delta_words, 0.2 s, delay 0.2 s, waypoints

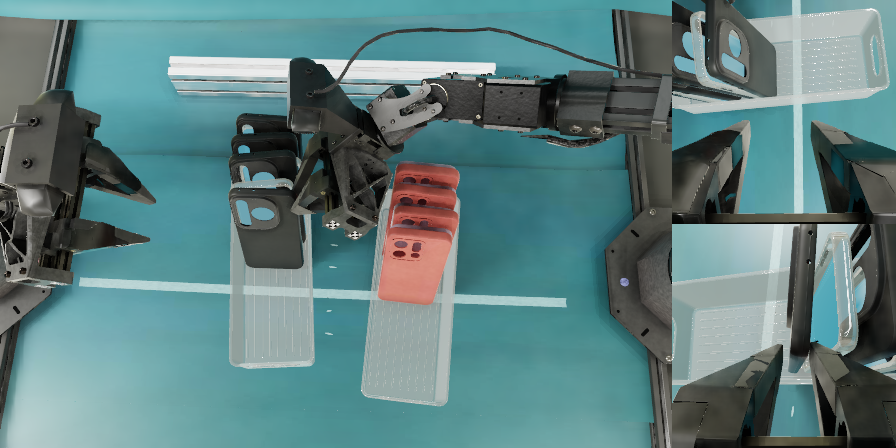R -52 636 217, -68 69 -25, -5 30 95, 14. L -198 533 164, 63 78 -3, -5 1 -100, 34. Camera 790, -2 96 28, 100 2 0

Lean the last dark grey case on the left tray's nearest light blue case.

R right 30 up 50 away 10 tipaway 1 tipleft 1 close 1 L right 2 tipaway 0 open 1
